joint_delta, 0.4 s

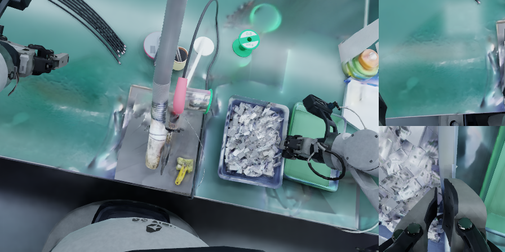R joints -113 25 98 -112 47 15 49, 380 -289 72, 19 39 -90, 0 -92 -40, 4. L joints 19 -13 -48 -132 8 48 -88, 392 275 279, 61 -3 -79, -4 -100 0, 111. Camera 143 33 859, 28 -10 -95, 19 -97 15

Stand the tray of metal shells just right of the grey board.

R469503510495500496478496 L500500500500500500500499
